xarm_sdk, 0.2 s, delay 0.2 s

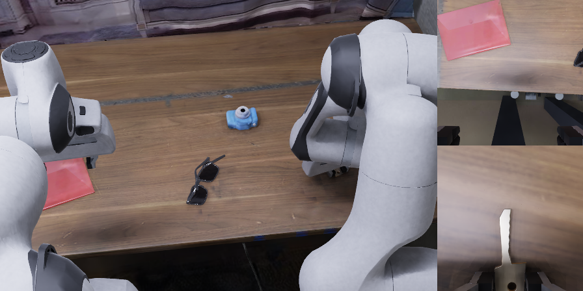R 451 -352 11, 0 0 -100, 24 -97 0, 23. L 323 259 297, -2 -1 -100, 4 -100 1, 78. Camera -350 52 1148, 63 -8 -78, -13 -99 0
right.set_servo_cartesian([450.7, -352.0, 10.8, 179.9, -0.2, 14.1])
right.set_gripper_position(248)
left.set_servo_cartesian([323.5, 258.9, 296.8, 179.5, 1.3, 2.0])
left.set_gripper_position(850)

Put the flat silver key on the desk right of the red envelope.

right.set_servo_cartesian([458.2, -340.2, 44.5, 179.9, -0.2, 16.1])
right.set_gripper_position(224)
